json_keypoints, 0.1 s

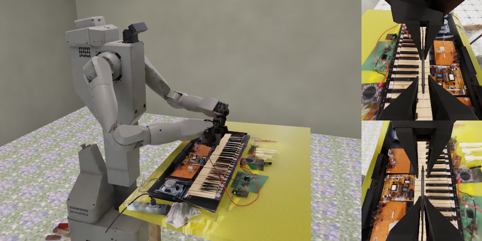R 591 -25 148, 3 65 -76, 100 -4 0, 7. L 593 37 151, -3 -74 -67, -100 4 0, 21. Camera 941 -1719 927, -29 89 -34, 95 31 0
{"right": {"points": [587.4, -103.0, 239.6, 577.1, -24.5, 148.4, 604.2, -25.5, 148.5]}, "left": {"points": [596.5, 126.4, 231.7, 572.3, 38.3, 151.2, 613.2, 36.6, 151.2]}}

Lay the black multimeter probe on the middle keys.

{"right": {"points": [587.4, -102.9, 239.4, 579.7, -24.6, 148.2, 601.6, -25.4, 148.2]}, "left": {"points": [596.5, 118.0, 226.6, 572.2, 29.7, 146.4, 612.9, 27.9, 146.4]}}
